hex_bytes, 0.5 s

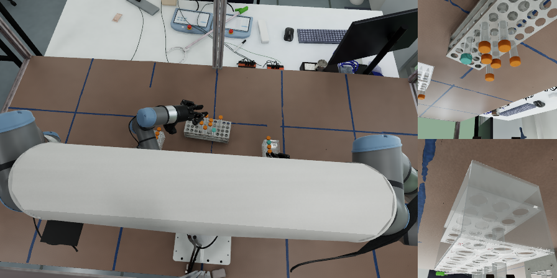R 309 1296 508, -33 56 76, -91 2 -40, 15. L -26 1122 659, 73 54 43, -51 0 86, 36. Camera 1394, 0 91 42, 100 0 0

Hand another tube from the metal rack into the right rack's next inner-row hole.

8067FD7377F9855809AC380080080080080080096F
